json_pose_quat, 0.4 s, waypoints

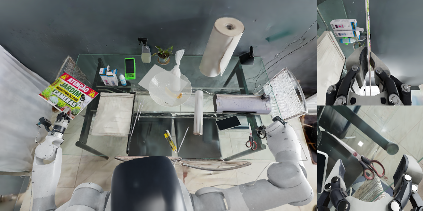R 375 -691 78, 23 -28 -93, -78 -63 0, 98. L 449 496 249, 100 -9 -2, 2 -1 100, 2. Camera 77 -32 1069, 45 1 -90, 3 -100 0
{"right": {"position": [0.375, -0.691, 0.078], "rotation": [0.080, 0.886, -0.424, 0.167], "gripper": 0.098}, "left": {"position": [0.449, 0.496, 0.249], "rotation": [0.517, 0.529, 0.478, 0.474], "gripper": 0.002}}

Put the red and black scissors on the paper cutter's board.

{"right": {"position": [0.363, -0.704, 0.063], "rotation": [0.105, 0.939, -0.227, 0.236]}, "left": {"rotation": [0.517, 0.528, 0.478, 0.474], "gripper": 0.000}}
